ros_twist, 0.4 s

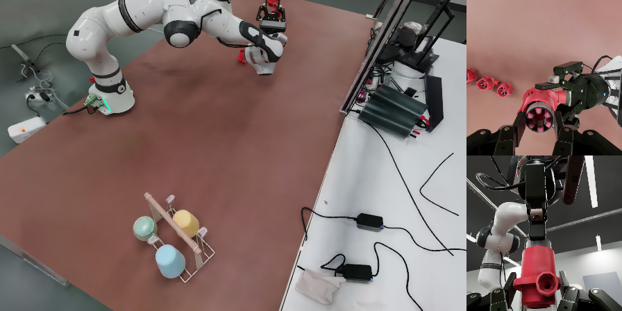R 464 153 351, -27 68 68, 92 38 -2, 56. L 464 154 412, 0 0 -100, 39 -92 0, 35. Camera 853 -1126 859, -22 56 -80, 89 44 6

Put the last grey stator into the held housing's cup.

right_twist: {linear: {x: 0.000, y: -0.001, z: 0.001}, angular: {x: 0.00, y: 0.00, z: 0.00}}
right_gripper: {position: 0.017}
left_twist: {linear: {x: 0.001, y: 0.001, z: 0.000}, angular: {x: 0.00, y: 0.00, z: 0.00}}
left_gripper: {position: 0.000}
